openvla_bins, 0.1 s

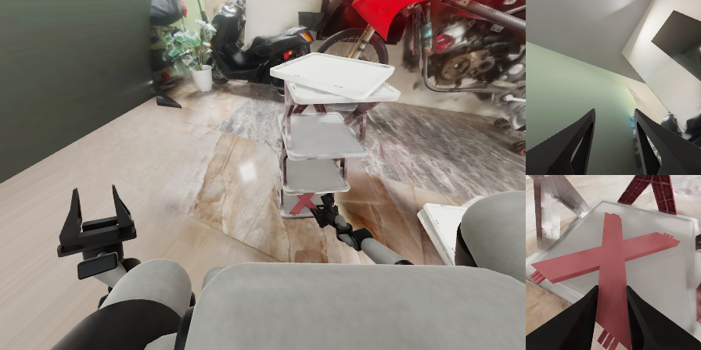R 242 158 819, -43 -22 88, 87 -35 34, 32. L -298 32 314, 5 -98 -19, 77 -9 64, 46. Base. Camera 733, -1 -70 -71

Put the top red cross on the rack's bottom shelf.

128 124 133 127 129 128 0 128 128 128 128 128 128 130 128 128 128
